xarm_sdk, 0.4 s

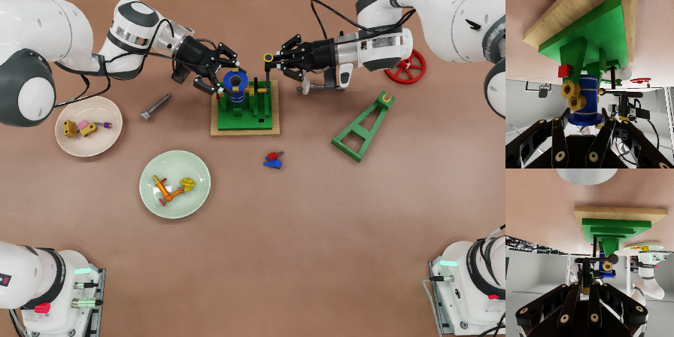R 547 -35 153, 3 97 -23, -100 1 -7, 17. L 485 59 151, -48 -84 -27, 87 -50 0, 68. Camera -66 13 1039, 33 1 -94, -2 -100 -2
right.set_servo_cartesian([547.4, -34.7, 152.5, -164.0, 76.0, -75.0])
right.set_gripper_position(161)
left.set_servo_cartesian([485.2, 58.6, 151.1, -179.0, 74.3, 61.2])
left.set_gripper_position(652)

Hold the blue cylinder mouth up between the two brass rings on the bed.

right.set_servo_cartesian([547.5, -34.7, 152.6, -164.4, 76.1, -75.4])
right.set_gripper_position(0)
left.set_servo_cartesian([484.4, 58.8, 136.7, -178.5, 74.3, 61.4])
left.set_gripper_position(266)
